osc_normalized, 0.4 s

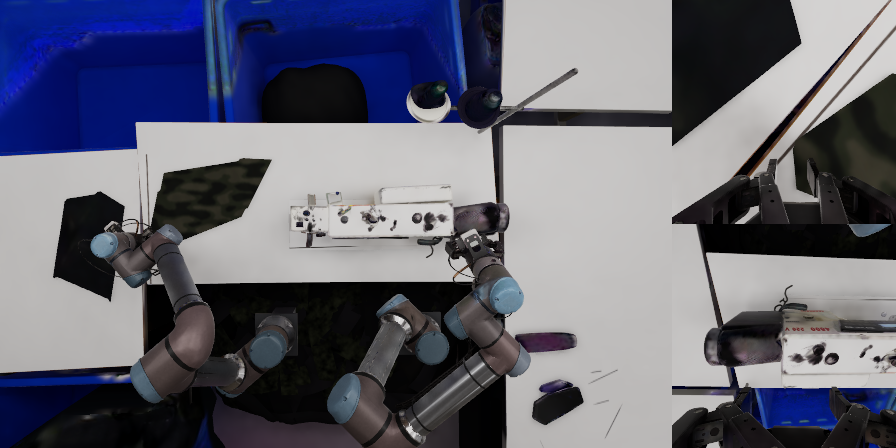R 374 -337 409, 45 3 -89, -1 100 3, 87. L 358 750 49, 0 0 -100, 67 -74 0, 37. Camera 400 56 1696, 1 -1 -100, -1 -100 1

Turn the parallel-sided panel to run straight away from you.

[0.000, 0.000, 0.000, 0.000, 0.000, 0.000, -0.99, 0.026, -0.001, -0.047, 0.003, 0.002, 0.021, 0.14]
